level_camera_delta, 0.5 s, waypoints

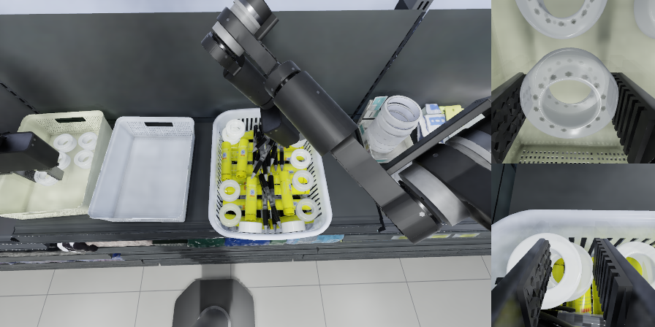R 141 461 321, 64 77 2, 3 0 -100, 27. L -467 512 221, -1 100 -1, 99 1 11, 48. Camera 554, 1 89 45, 100 -2 0

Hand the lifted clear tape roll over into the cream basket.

R501505500500500500478 L501520497500501500515
